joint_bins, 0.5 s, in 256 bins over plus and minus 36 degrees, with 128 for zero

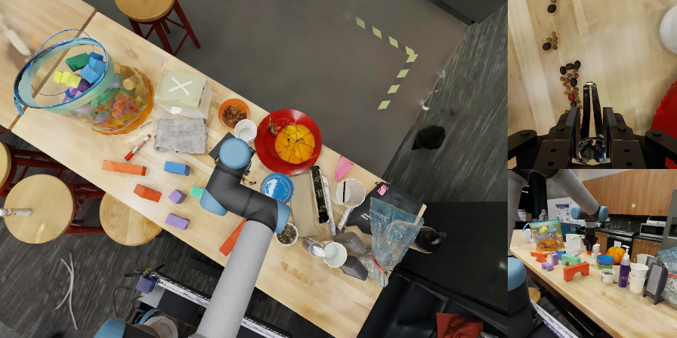R joints -182 -70 99 -119 -90 -73, 590 117 113, 0 0 -100, 94 -33 0, 17. Camera 497 30 1078, 11 4 -99, 38 -92 0

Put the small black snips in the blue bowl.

89 109 129 146 130 127 1
